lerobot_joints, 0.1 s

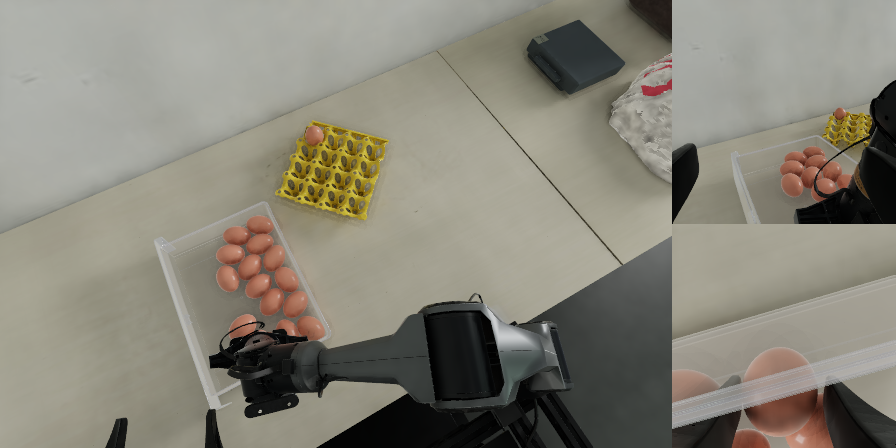R joints 66 124 -85 -19 44 -85, 235 97 36, 30 10 -95, 27 95 18, 49. L joints 9 0 0 99 -32 -94, 167 205 247, 92 -39 -1, -39 -91 -11, 99. Camera 117 -13 755, 35 -17 -92, -46 -89 -1
{"right_j1.pos": 65.9, "right_j2.pos": 123.8, "right_j3.pos": -84.7, "right_j4.pos": -19.0, "right_j5.pos": 43.7, "right_j6.pos": -85.0, "right_grip.pos": 50, "left_j1.pos": 9.3, "left_j2.pos": -0.3, "left_j3.pos": -0.2, "left_j4.pos": 99.3, "left_j5.pos": -32.4, "left_j6.pos": -94.4, "left_grip.pos": 100}

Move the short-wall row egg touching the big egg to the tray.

{"right_j1.pos": 65.8, "right_j2.pos": 124.1, "right_j3.pos": -84.8, "right_j4.pos": -18.7, "right_j5.pos": 43.5, "right_j6.pos": -85.0, "right_grip.pos": 49, "left_j1.pos": 9.3, "left_j2.pos": -0.3, "left_j3.pos": -0.2, "left_j4.pos": 99.3, "left_j5.pos": -32.4, "left_j6.pos": -94.4, "left_grip.pos": 100}
